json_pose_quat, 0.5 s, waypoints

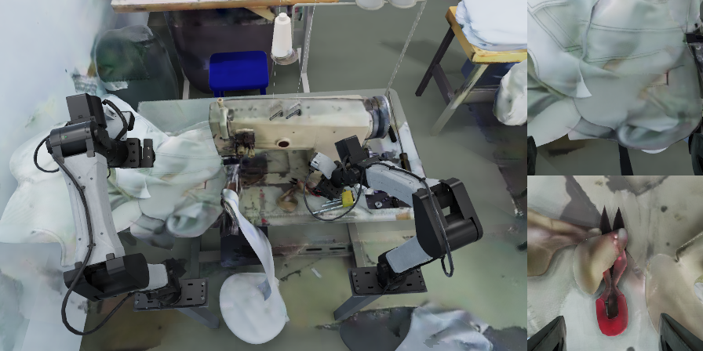R 295 -153 64, 29 45 -84, 83 -55 -1, 58. L 274 351 307, 46 -2 -89, -2 -100 1, 98. Camera -191 34 963, 51 -1 -86, -6 -100 -2
{"right": {"position": [0.295, -0.153, 0.064], "rotation": [0.136, -0.847, -0.452, -0.244], "gripper": 0.058}, "left": {"position": [0.274, 0.351, 0.307], "rotation": [0.007, 0.971, -0.007, 0.238], "gripper": 0.098}}

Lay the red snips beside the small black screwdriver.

{"right": {"position": [0.295, -0.152, 0.013], "rotation": [0.132, -0.853, -0.438, -0.251], "gripper": 0.059}}
